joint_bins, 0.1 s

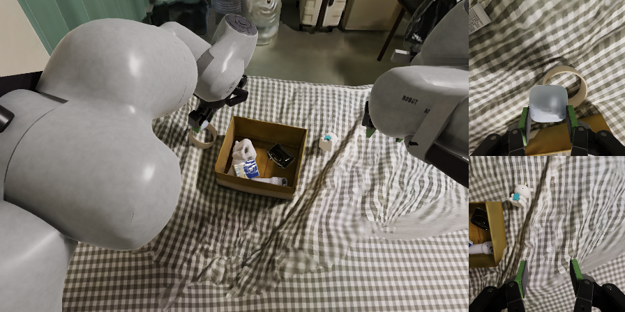R joints 0 -18 -10 -145 -6 138 11, 470 -345 278, 20 -6 -98, -27 -96 0, 58. L joints -30 32 9 -99 17 126 -83, 629 74 142, 8 31 -95, 78 -61 -14, 48. Camera 53 3 834, 55 -2 -83, -4 -100 0

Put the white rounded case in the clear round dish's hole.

128 128 128 128 128 128 128 167 128 132 128 130 127 130 126 23
